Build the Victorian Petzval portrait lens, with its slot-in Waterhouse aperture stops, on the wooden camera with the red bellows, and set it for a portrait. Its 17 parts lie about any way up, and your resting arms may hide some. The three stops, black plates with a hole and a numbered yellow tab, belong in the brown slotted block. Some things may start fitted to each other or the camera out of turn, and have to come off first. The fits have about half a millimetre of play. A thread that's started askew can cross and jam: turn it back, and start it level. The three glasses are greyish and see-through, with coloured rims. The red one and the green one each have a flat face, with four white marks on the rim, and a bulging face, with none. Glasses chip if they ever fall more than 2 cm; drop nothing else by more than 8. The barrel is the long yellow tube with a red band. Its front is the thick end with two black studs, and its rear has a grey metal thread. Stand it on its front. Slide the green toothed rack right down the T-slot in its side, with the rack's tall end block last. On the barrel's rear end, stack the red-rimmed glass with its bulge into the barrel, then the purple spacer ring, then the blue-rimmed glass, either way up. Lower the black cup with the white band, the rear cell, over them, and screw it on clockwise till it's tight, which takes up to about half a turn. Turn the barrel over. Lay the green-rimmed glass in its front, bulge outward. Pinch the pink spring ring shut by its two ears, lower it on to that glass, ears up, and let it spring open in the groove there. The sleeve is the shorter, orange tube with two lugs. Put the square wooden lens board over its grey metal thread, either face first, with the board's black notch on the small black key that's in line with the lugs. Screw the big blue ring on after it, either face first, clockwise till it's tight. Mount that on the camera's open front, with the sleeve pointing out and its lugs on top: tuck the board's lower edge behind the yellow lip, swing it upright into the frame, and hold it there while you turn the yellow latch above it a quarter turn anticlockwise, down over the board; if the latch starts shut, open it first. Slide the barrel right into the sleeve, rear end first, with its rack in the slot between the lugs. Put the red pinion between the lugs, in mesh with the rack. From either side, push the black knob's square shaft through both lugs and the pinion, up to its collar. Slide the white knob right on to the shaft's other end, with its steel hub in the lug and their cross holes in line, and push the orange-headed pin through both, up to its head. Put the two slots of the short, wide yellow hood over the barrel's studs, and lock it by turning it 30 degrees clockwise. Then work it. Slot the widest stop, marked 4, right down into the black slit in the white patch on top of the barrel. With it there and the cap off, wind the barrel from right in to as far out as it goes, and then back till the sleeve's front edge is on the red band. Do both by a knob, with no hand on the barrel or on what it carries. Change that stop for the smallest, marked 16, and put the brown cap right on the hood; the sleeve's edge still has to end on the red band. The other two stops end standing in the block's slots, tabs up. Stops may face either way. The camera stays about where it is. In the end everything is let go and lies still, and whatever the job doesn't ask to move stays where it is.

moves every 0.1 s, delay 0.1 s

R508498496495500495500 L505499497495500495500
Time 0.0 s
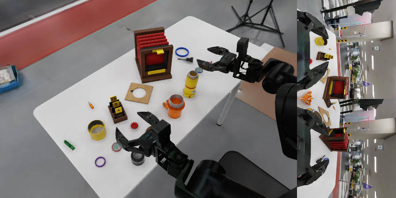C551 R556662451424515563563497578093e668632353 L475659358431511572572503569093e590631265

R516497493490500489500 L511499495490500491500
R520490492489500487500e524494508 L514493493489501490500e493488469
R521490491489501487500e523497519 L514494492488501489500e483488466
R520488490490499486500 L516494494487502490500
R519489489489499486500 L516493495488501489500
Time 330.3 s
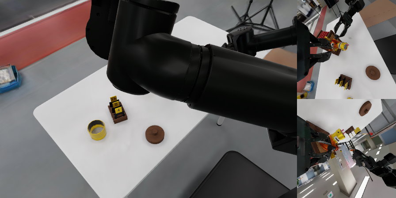C551 R522660437401508491489412546028e657614426 L498646412515587546420538454011e497551311

L521502514498502495491
L515502511499501496491
L508506508
L504510507499501498491
L503510506e504503511
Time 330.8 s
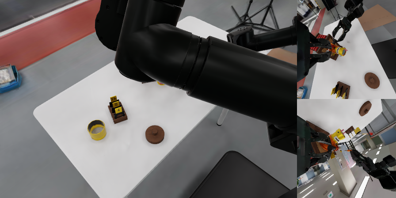C551 R522660437401508491489412546028e657614426 L506647417523587544421543456010e499552319

L501508504
L500507503
L501507504
L502508503
L501507503500500499491
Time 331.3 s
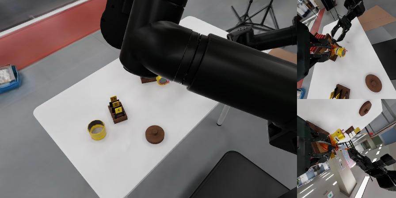C551 R522660437401508491489412546028e657614426 L507651420524587543422543456010e500554322

L500504502
L499502500
hold
hold
L499502502
L499504505
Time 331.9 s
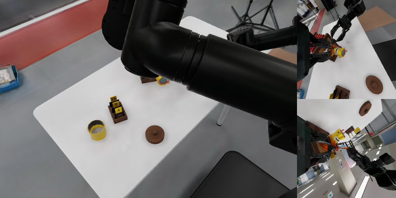C551 R522660437401508491489412546028e657614426 L507652420525587543422544456010e500555324

L500504504
L500503503501500500491
L499503505
L500502504
hold
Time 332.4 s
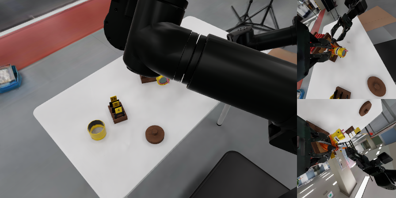C551 R522660437401508491489412546028e657614426 L507654422524586544422544456010e501556325

hold
hold
L499501502500501499491
L499501503
L499501502
hold
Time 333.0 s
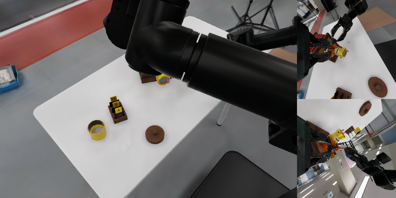C551 R522660437401508491489412546028e657614426 L507654423526586544422545457011e502557327

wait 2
L500501502
L499502503
L499502504
L499502504
L499503504
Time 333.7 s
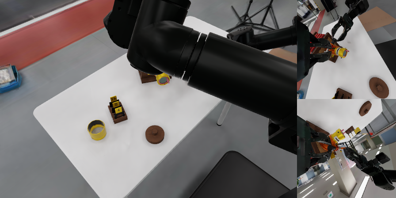C551 R522660437401508491489412546028e657614426 L507655424526586544422545457011e502558328

L499503505
L499502505
L499502504
L499502504
L499503505
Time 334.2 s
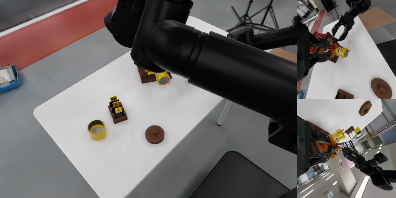C551 R522660438401508491489412546028e657614426 L506656427526586544422545457011e504559331

L499503505
L499502504
L500500500
L500500500
hold
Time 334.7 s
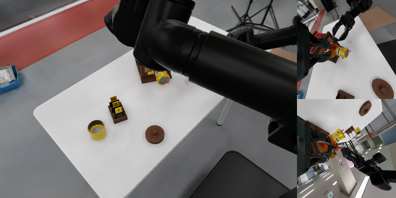C551 R522660437401508491489412546028e657614426 L506656427526586544422545457011e505560333

hold
hold
L500500501500500500514
L500500501500500500508
L500500500500500500505
hold
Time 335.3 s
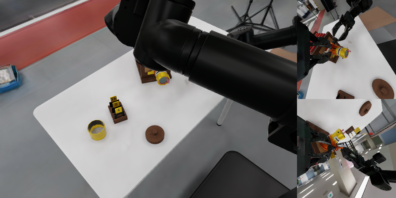C551 R522660437401508491489412546028e657614426 L506657428526586544422545457017e505560332

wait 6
L496489495
L493478489
L485475483499504502500
L481479478498508503500
L486488487499504502500
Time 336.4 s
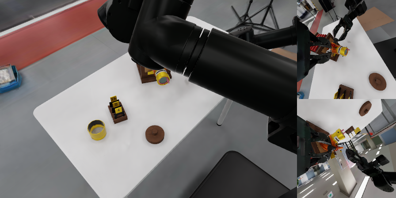C551 R522660437401508491489412546028e657614426 L503650422527587541420544460018e503556330

L484502487497507504510
L480513480495514506510
L486509487496508504508
L486510486496508504510
L481514480495514506508
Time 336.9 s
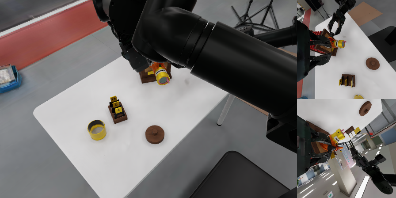C551 R522660437401508491489412546028e657614426 L494651414526591532411536472027e505554332

L486510486496508504505
L487510486497508504508
L481514480496514506507
L487511485496509504506
L488510486496509504509
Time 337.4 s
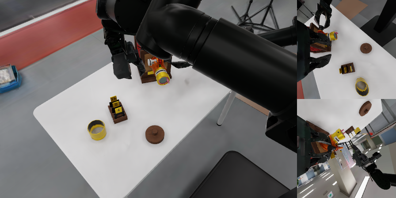C551 R522660437401508491489412546028e657614426 L486657405523595520404526489038e507555335

L481513480495514506508
L486511485496509504505
L487511485496509504509
L481514480495513506507e497508497
L487511484496509504506e496508495
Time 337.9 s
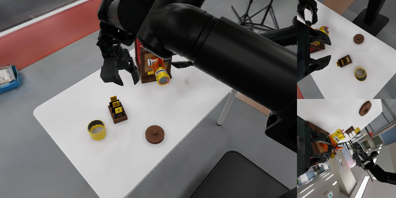C551 R522660437401508491489412546028e657614426 L477663397517598509402517507049e508556336

L491511487497509502509
L484513482496514504507
L487511484496508503505
L487512483496508504509
L480514480495514506508
